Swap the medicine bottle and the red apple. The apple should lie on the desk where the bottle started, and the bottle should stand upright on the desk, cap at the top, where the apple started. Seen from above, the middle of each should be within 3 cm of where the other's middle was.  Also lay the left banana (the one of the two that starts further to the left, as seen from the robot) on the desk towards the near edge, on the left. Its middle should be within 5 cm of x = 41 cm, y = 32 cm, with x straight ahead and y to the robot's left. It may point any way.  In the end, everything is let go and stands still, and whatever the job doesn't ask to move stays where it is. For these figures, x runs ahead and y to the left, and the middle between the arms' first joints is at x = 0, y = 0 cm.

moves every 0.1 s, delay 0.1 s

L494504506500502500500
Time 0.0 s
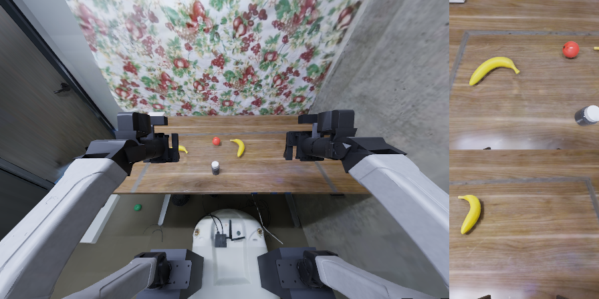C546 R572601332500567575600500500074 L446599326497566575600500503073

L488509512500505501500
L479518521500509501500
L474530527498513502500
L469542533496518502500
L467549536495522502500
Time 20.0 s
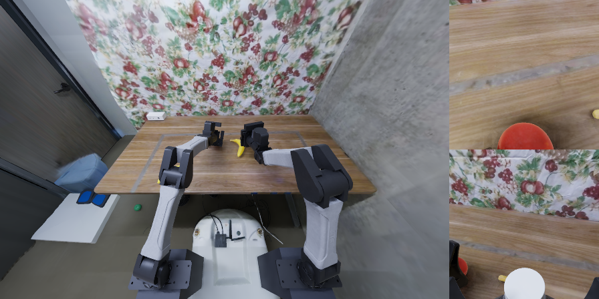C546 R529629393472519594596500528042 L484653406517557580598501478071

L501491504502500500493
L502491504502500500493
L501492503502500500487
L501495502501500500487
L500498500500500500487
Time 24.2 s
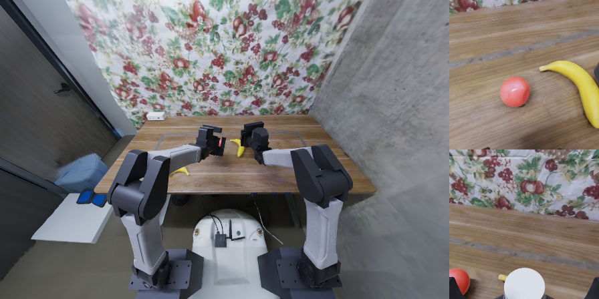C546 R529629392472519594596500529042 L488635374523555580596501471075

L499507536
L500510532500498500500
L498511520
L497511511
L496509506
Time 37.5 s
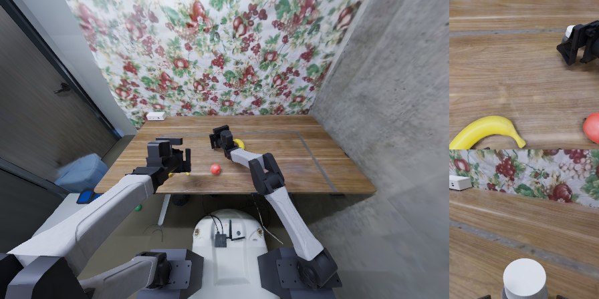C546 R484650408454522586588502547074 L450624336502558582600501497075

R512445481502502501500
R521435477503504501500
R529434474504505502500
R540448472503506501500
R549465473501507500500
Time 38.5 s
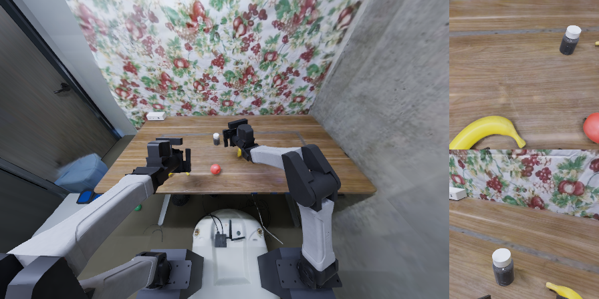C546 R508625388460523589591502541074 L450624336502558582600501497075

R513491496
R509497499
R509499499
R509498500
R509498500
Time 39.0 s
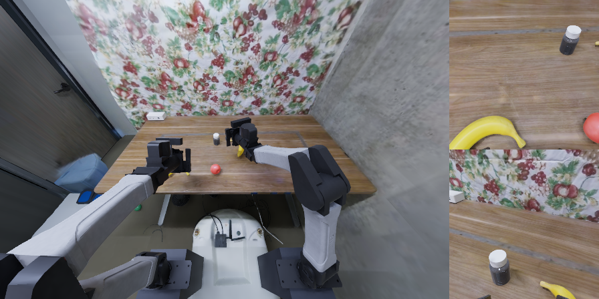C546 R510623387461523589592502540074 L450624336502558582600501497075

R508496501
R506496501
R504497501
hold
hold
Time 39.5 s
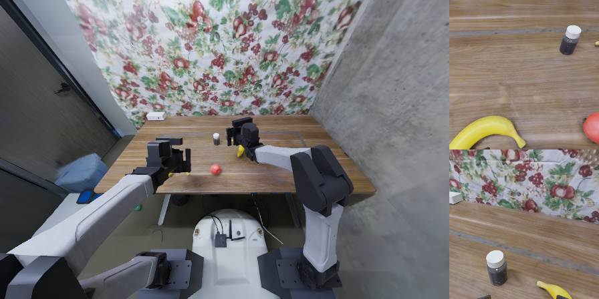C546 R512622387461522590592502539074 L450624336502558582600501497075

hold
hold
hold
hold
hold
hold
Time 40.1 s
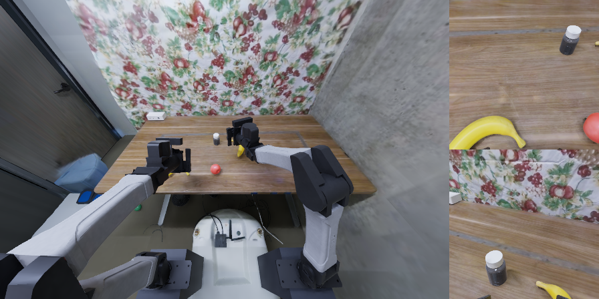C546 R512622387462522590592501539074 L450624336502558582600501497075

hold
hold
hold
hold
hold
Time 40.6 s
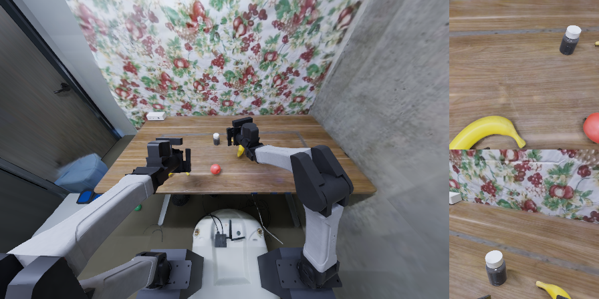C546 R512622387462522590592501539074 L450624336502558582600501497075

hold
hold
hold
hold
hold
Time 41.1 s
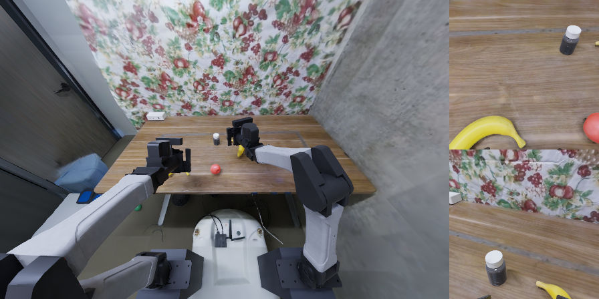C546 R512622387462522590592501539074 L450624336502558582600501497075

done
